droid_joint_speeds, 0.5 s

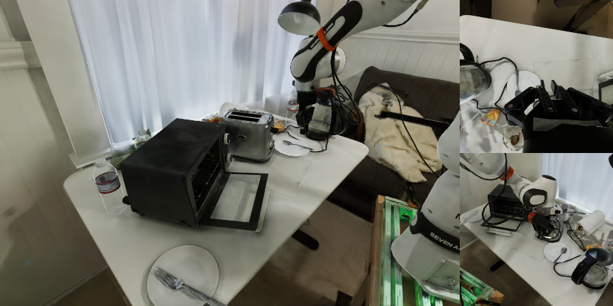R joints -37 13 -2 -124 -5 133 -28, 412 -343 157, -11 1 -99, 10 99 0, 22. Camera 230 553 563, 44 -73 -52, -85 -52 2

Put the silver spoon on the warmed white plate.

[-0.11, 0.47, -0.01, 0.64, 0.04, -0.06, -0.12, 0.75]
